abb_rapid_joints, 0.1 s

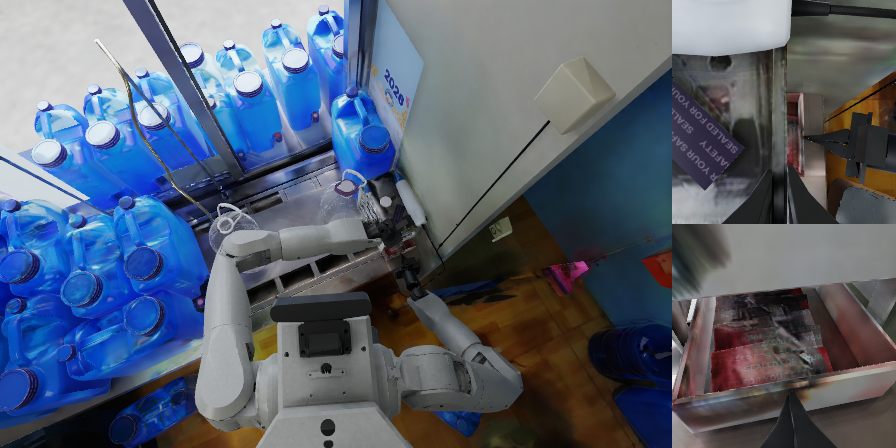R joints 16 -46 32 86 -40 21 -13, 436 -343 40, 93 13 -34, 14 -99 0, 0. L joints 65 10 -97 -88 78 42 -16, 471 -294 254, 19 -54 -82, -95 -32 0, 9. Camera 73 -28 1518, 34 -2 -94, -9 -100 -1
T_ROB_R: MoveAbsJ [15.9,-45.7,32.2,85.9,-40.5,20.8,-12.8], vmax, fine, tool0;
T_ROB_R: g_MoveTo 0.0;
T_ROB_L: MoveAbsJ [64.6,10.4,-97.1,-88.5,77.8,42.5,-16.2], vmax, fine, tool0;
T_ROB_L: g_MoveTo 9.2;

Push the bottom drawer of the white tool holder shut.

T_ROB_R: MoveAbsJ [14.4,-44.7,32.1,85.2,-39.7,19.4,-12.7], vmax, fine, tool0;
T_ROB_L: MoveAbsJ [64.6,10.5,-97.1,-88.7,77.8,42.6,-16.0], vmax, fine, tool0;
T_ROB_L: g_MoveTo 0.0;
